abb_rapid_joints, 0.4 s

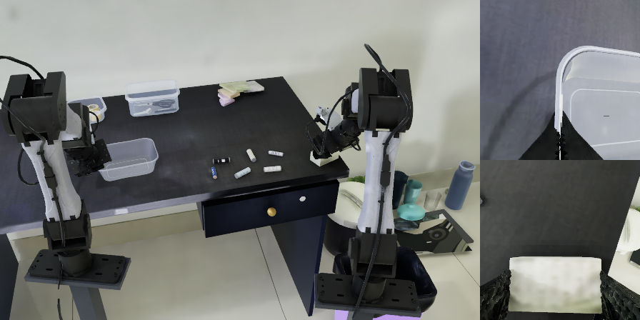R joints 1 121 81 -24 -21 -35, 481 -242 30, 40 36 -84, 65 -76 -1, 74. L joints 15 89 34 1 5 -17, 341 384 29, 59 6 -81, 42 -87 24, 1. Camera -644 -117 819, 80 9 -60, 11 -99 0
T_ROB_R: MoveAbsJ [0.8,121.1,80.7,-23.8,-21.0,-35.4], vmax, fine, tool0;
T_ROB_R: g_MoveTo 73.7;
T_ROB_L: MoveAbsJ [15.3,89.4,34.4,0.9,5.1,-16.8], vmax, fine, tool0;
T_ROB_L: g_MoveTo 1.4;

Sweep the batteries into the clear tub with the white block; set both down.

T_ROB_R: MoveAbsJ [0.6,118.1,84.5,-30.7,-21.0,-35.7], vmax, fine, tool0;
T_ROB_R: g_MoveTo 54.8;
T_ROB_L: MoveAbsJ [15.3,84.1,38.7,-8.5,5.0,-16.5], vmax, fine, tool0;
T_ROB_L: g_MoveTo 0.0;
